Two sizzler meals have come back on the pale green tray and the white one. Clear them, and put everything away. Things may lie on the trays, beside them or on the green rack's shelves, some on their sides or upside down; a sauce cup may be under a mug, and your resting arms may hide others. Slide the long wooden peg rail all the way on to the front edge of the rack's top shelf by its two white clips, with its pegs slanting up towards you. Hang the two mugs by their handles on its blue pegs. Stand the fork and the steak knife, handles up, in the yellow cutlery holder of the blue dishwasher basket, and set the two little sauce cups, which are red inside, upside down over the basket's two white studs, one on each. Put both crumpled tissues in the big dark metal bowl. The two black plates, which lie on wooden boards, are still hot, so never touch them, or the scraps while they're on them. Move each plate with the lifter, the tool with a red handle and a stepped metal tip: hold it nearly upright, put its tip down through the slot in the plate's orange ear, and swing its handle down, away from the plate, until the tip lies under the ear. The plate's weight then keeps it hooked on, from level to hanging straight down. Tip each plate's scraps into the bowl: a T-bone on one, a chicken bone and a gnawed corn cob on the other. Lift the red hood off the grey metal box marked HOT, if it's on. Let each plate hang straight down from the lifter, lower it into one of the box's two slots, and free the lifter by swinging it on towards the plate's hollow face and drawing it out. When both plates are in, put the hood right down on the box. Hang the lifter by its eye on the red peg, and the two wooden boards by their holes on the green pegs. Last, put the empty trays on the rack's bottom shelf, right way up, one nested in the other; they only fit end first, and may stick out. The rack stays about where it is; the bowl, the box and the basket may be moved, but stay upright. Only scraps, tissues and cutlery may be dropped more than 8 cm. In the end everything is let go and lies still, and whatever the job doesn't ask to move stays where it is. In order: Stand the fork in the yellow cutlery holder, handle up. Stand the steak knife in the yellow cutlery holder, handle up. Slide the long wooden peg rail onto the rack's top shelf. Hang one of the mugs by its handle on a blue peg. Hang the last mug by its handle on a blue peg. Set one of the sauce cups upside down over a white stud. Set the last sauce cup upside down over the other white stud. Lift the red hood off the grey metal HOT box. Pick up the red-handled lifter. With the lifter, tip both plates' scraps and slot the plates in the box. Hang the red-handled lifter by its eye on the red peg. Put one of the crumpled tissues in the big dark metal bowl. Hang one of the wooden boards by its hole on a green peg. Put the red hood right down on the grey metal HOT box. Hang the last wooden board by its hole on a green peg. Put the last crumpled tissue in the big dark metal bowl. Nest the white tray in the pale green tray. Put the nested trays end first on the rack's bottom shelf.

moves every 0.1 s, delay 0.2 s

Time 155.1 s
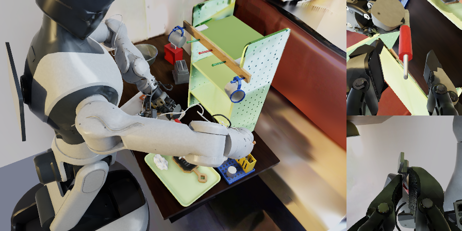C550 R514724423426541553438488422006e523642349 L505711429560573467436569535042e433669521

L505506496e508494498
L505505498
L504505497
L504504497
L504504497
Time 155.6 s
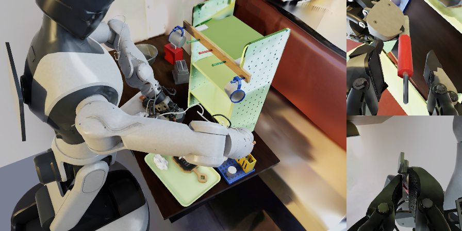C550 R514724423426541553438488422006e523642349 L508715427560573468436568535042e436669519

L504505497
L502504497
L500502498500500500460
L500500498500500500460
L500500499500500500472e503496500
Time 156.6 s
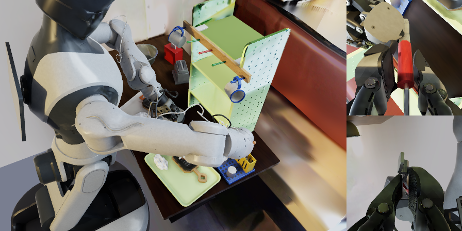C550 R514725423426541553438488422006e523642349 L510717426560573467436568535015e438668518

hold
hold
R500500500500500500525
R500500500500500500525
R500500500500500500519
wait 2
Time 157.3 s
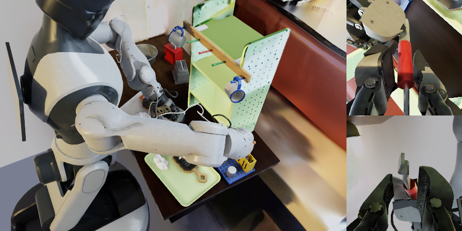C550 R514724423426541553438488422027e523642349 L510717426560573468436568535015e438668518

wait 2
R507496495
R514492489
R520491486 L498503500500494504490
R521491486e501490505 L497506501499488509490
R514500477499501494500e498486494 L497506499498486510490
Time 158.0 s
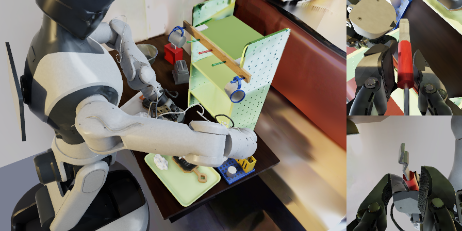C550 R517722420425540553439489422029e523641349 L510717426560574469435568534015e439669517

R508510468498501488500 L499506500499486510490
R503507475499501492500 L499504498499491507490
R508509478499502491500 L500503499499492506490
R514515475499502487500 L498505501499489507490
R514514475499502489500 L499504500499490506490
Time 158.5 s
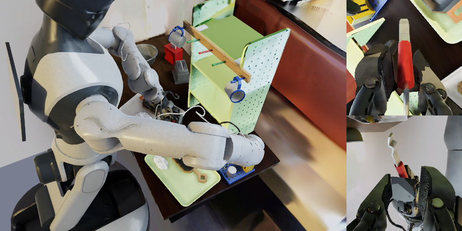C550 R523724409432550553437496423029e521636343 L508720426553582480419556518015e442673510

R510514475500502490500e494495484 L498504499499491507490
R509516472500501488500e491495480 L499504500499490507490e512489494
R508517468499502488500 L499504500499490507490e514485495
R504509482500502494500 L499505503500489508490
R500502494 L498507502500486510490
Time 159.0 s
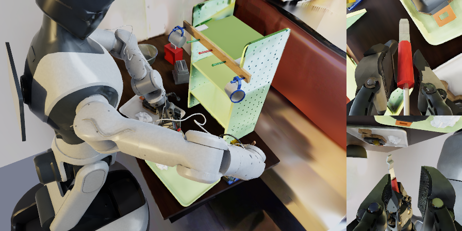C550 R529732396446564554436509424029e518634334 L507722426545589487411545501015e446673505

L498507500499485511490e514489489
L498506499498485511490e514485491
L500506503500486510490
L498507502500485510490
L497506501499485511490e510490490
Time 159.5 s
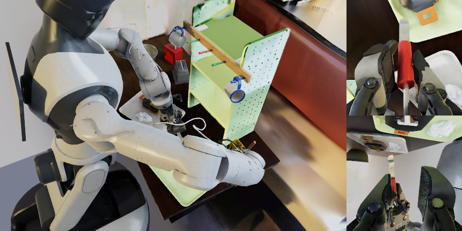C550 R530733393448566555435511425029e516634331 L505726427529595495407527477015e452668500

L497506500499485511490e512484492
L500506503500485510490
L499508502500485510490
L499511501500489508490e507489494
L500512502500494504490e506488497
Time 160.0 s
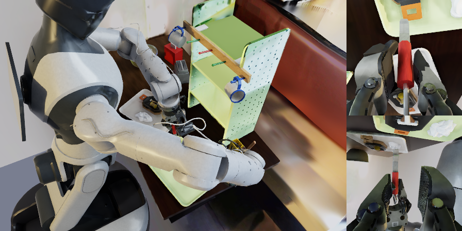C550 R530733393448566555435511425029e516634331 L503729427510599498413508452015e456665495

L501511504501496502490
L500509503501497502490
L500508501500497502490
L499508501500497502490e506485499
L499508501500497502490e508481499
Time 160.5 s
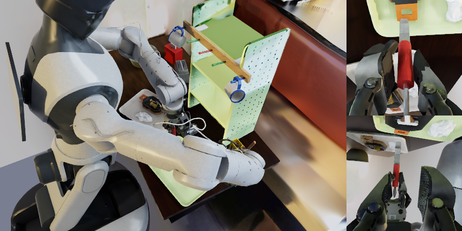C550 R530733393448566555435511425029e516634331 L502734427503600499418502443015e458662493

L503506505502498500490
L502505503
L500503501
L500502501e503491499
L501501502e503491499
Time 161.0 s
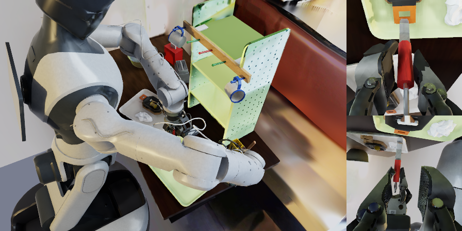C550 R530733393448566555435511425029e516634331 L502737427501600498419500441015e460658493

L502500503
L501501502
L501501502
L501501502
L501501502
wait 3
L501502499500497502490
L501505498499495502490
L501508496499496501490
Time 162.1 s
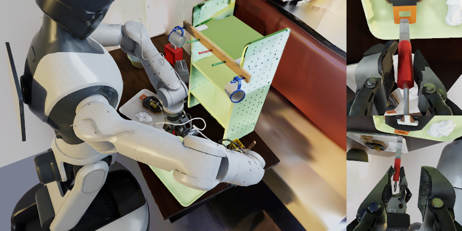C550 R530733393448566555435511425030e516634331 L502737427501600499420500440015e461656492

L501509495e505492492
L502509495e506489490
L504508498
L500506501495501496490
L495503504489501492490
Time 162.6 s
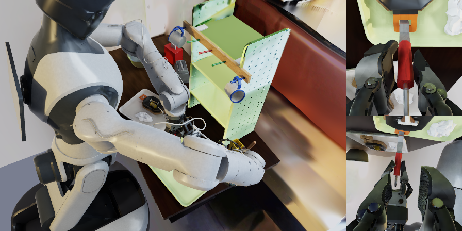C550 R530733393448566555435511425030e516634331 L503741426500600497423498436015e462655490

L492503510487500491490
L491502508487500491490
L491503508487500491490
L491505508487500491490
L490506509487500491490
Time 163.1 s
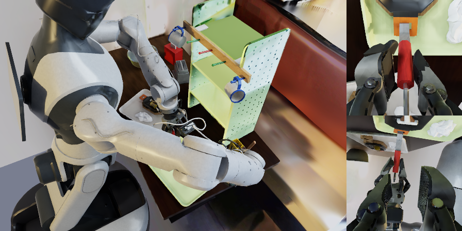C550 R530733393448566555435511425030e516634331 L502743428515596478422498437015e454657505

L490507508487501491490
L490508508487500490490
L490509508486500490490
L489510508485500490490
L490510509485500490490e462518516
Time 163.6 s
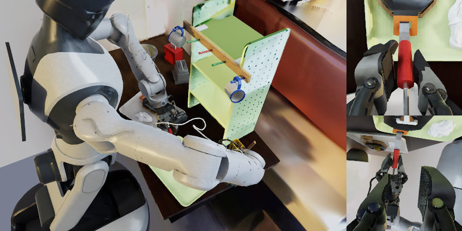C550 R530733393448566555435511425030e516634331 L500745431533583456422499438015e438663520

L490511507485500490490e464519511
L493511507485499490490
L494512506487499491490
L493513506488500491490
L494510504490500493490
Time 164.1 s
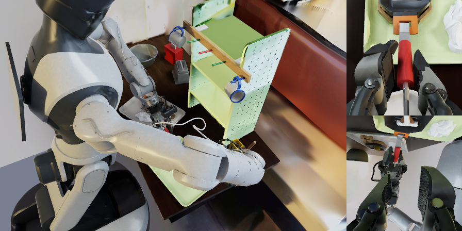C550 R530733393448566555435511425030e516634331 L497749434548559435421498439015e422670527

L496509504492500495490
L497503502493500496490
L498500502494500497490
L498494500496500497490
L499491501e491502502
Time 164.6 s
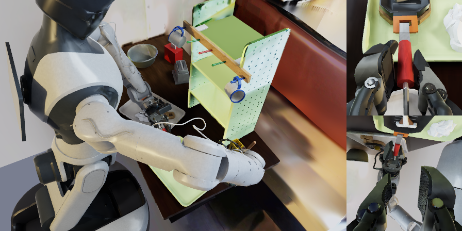C550 R530733393448566555435511425030e516634331 L496752436554541427421498439015e417675526

L499482499e490497505
L500475499
L501482499
L502492500
hold
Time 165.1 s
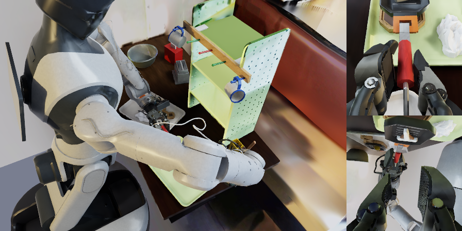C550 R530733393448566555435511425030e516634331 L495745436555539426420498439015e414674528

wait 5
Le511491501
Le523482502
L498501498e530478501
L498501498e530477498
L498501499e530478496
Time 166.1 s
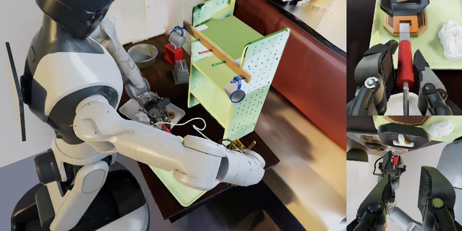C550 R530733393448566555435511425030e516634331 L496744436557538427421498438015e419669529

L497502499e530478493
L497502499e530479491
L497502499e529480488
L498502499e529480486
L498502499e528481483
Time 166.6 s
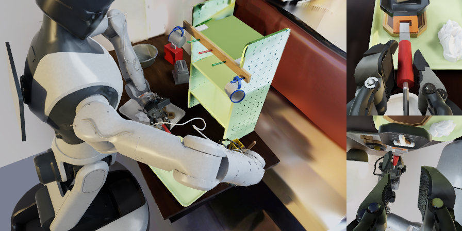C550 R530733393448566555435511425030e516634331 L496744436556538427421497438015e434658526

L498502500e527482481
L498502501e526483479
L498502500
L498502500
hold
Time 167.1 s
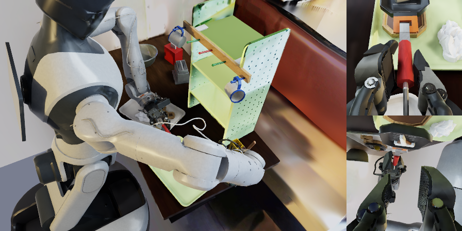C550 R530733393448566555435511425030e516634331 L495744436556538426421497439015e446649518

hold
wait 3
L492488512500496500490
L484476525500491501490
L480481531500489502490
L480490531501489502490
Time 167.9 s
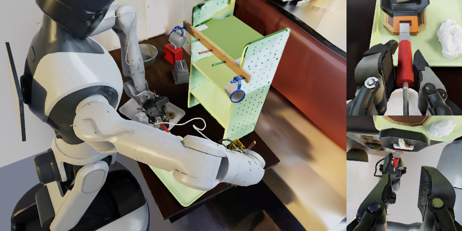C550 R530733393448566555435511425030e516634331 L493741439558539429423498436015e445647520

L481496528501490503490
L481498528501490502490
L481499530501490502490
L480501528501490502490
L481499528501490501490
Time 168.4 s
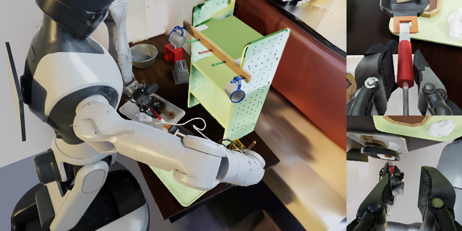C550 R530733393448566555435511425030e516634331 L484737454569542442436498423015e434641529

L479499528501490501490
L481499528501490501490
L481498527501489501490
L480497529501489500490
L480497527500490500490
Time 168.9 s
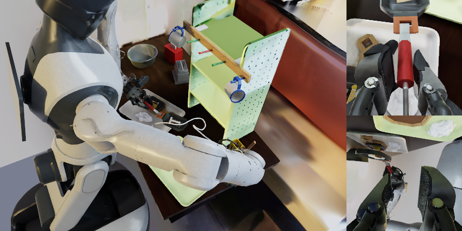C550 R530733393448566555435511425030e516634331 L474736469578544456452499413015e422639536

L480497528501489500490
L479495529501489499490
L480496526501490499490
L481495527501489498490
L480492528501488497490
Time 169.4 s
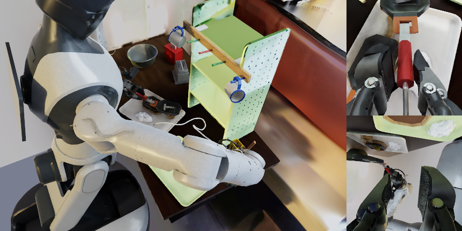C550 R530733393448566555435511425030e516634331 L464734483586544473469501405015e408637540

L480494527501489498490
L480492526501489497490
L480490527501488496490
L480491525501489497490
L480491526500489497490
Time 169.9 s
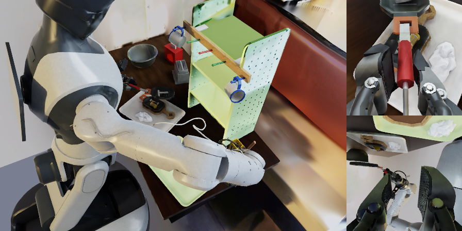C550 R530733393448566555435511425030e516634331 L454730497592539491489505401015e393636541

L480491528499488497490
L481493527499489498490
L481494527499489498490
L479494529499489499490
L480495527499490500490
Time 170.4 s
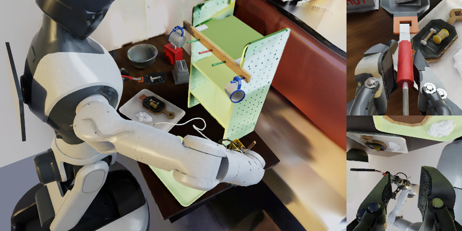C550 R530733393448566555435511425030e516634331 L444726511594534509509504400015e382633540

L481496527498490501490e493488497
L480497529496489502490e494486497
L481497528497490502490
L482498527497491504490
L480500529496490505490
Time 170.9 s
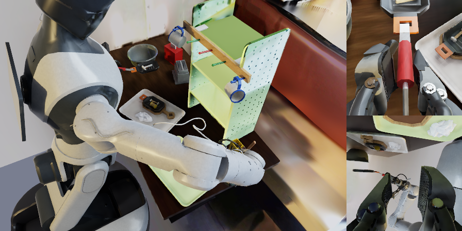C550 R530733393448566555435511425030e516634331 L434724525590536526528500404015e380627539

L482500526496490505490e501483497
L481501527496490506490e499481496
L481500529496490506490
L483500526497492506490
L490500515498495504490
